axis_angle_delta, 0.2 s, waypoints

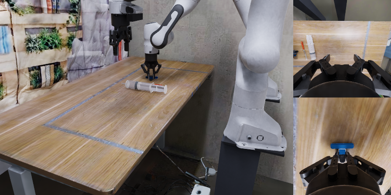R 594 -227 25, -1 -1 -100, -96 -29 1, 20. L 523 262 289, 1 0 -100, 1 100 0, 85. Camera -5 1186 522, 38 -84 -39, -91 -41 0

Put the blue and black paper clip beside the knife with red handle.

right position: 0.0 0.0 0.0; rotation: 0.67 -0.73 -0.11 0.3; gripper: 0.5
left position: 0.0 0.0 0.0
